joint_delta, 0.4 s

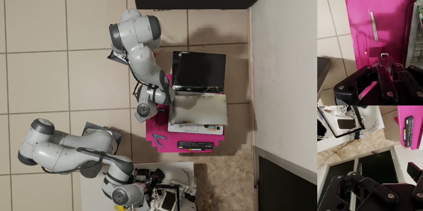R joints -4 -63 -7 -161 -2 125 -7, 345 -361 393, 47 2 -88, 0 100 2, 87. L joints -62 -11 6 -164 25 153 -2, 210 11 95, 17 6 -98, 96 23 18, 13. Camera 183 36 2012, 2 0 -100, 94 33 2

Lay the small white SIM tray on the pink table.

L525624478549609570367487
